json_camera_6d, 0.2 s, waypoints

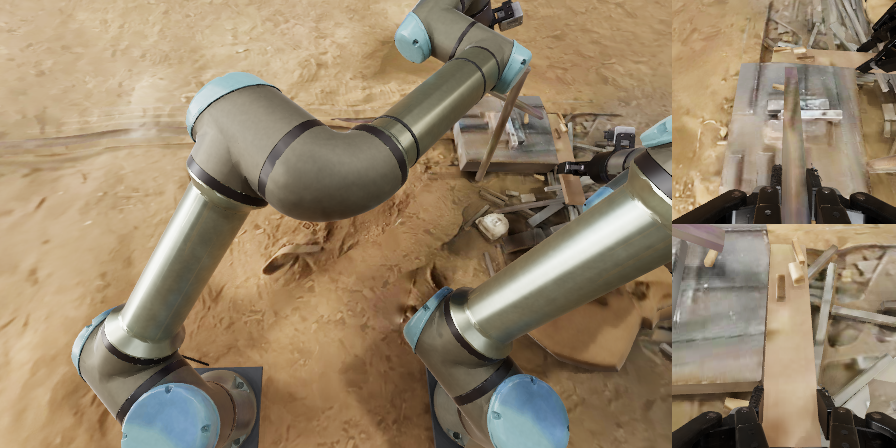R 621 -143 887, 3 -12 99, 100 6 -2, 45. L 354 -342 804, 49 34 81, 2 92 -39, 22. Camera 809, 1 -40 -92
{"right": {"position": [0.621, -0.143, 0.887], "rotation": [0.061, -0.990, -0.126, 0.998, 0.064, -0.024], "gripper": 0.045}, "left": {"position": [0.354, -0.342, 0.804], "rotation": [0.873, -0.206, -0.443, 0.017, 0.919, -0.394], "gripper": 0.022}}

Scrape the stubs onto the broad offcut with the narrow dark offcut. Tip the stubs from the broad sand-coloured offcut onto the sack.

{"right": {"position": [0.621, -0.142, 0.887], "rotation": [0.062, -0.990, -0.126, 0.998, 0.066, -0.024], "gripper": 0.005}, "left": {"position": [0.353, -0.343, 0.802], "rotation": [0.876, -0.206, -0.435, 0.019, 0.918, -0.395], "gripper": 0.000}}
